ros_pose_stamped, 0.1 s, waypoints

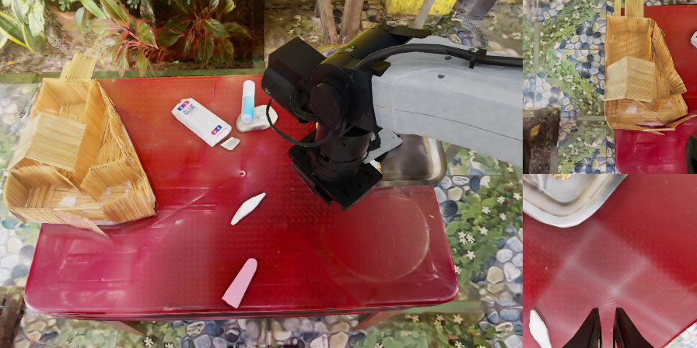R 254 -95 87, 0 -3 -100, -79 -62 2, 11. L 277 360 318, 47 1 -88, 1 -100 -1, 98. Camera 45 1 568, 45 -1 -89, -2 -100 0
right_pose: {position: {x: 0.2544, y: -0.0952, z: 0.0871}, orientation: {x: 0.899, y: -0.437, z: 0.005, w: 0.015}}
right_gripper: {position: 0.0112}
left_pose: {position: {x: 0.2765, y: 0.3602, z: 0.3179}, orientation: {x: -0.971, y: -0.004, z: -0.241, w: 0.006}}
left_gripper: {position: 0.0982}

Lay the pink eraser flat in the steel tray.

right_pose: {position: {x: 0.2477, y: -0.0882, z: 0.0891}, orientation: {x: 0.899, y: -0.438, z: 0.001, w: 0.012}}
right_gripper: {position: 0.0187}
left_pose: {position: {x: 0.2765, y: 0.3602, z: 0.3181}, orientation: {x: -0.970, y: -0.004, z: -0.241, w: 0.006}}
